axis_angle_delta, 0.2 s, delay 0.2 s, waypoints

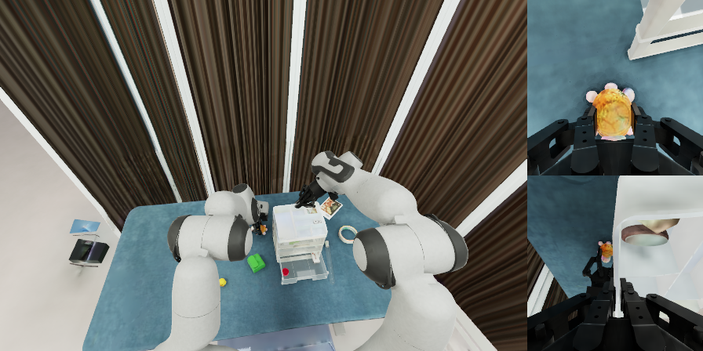R 591 -79 241, -7 62 -78, -99 -12 0, 5. L 603 103 23, -2 -24 -97, -100 9 0, 34. Camera -70 67 1103, 70 1 -71, -1 -100 -2

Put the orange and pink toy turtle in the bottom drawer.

right position: -0.4 -0.1 -0.8; rotation: -0.99 0.13 0.11 1.3; gripper: 0.0
left position: -0.1 1.9 8.0; rotation: -0.27 0.65 0.71 0.4; gripper: 0.0
